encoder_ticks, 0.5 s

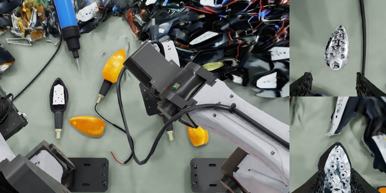R joints 48 72 38 -42 7 30, 170 -30 56, 24 8 -97, 28 -96 -1, 32. L joints 42 66 35 -60 0 -88, 111 286 54, -1 -1 -100, 77 64 -1, 52. Camera -10 2 882, 20 1 -98, 0 -100 -1
2590,2868,2475,1568,2127,2391,32,2531,2798,2448,1369,2046,1047,52

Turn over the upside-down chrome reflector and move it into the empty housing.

2602,2894,2440,1628,2134,2396,21,2562,2845,2373,1510,2046,1156,53
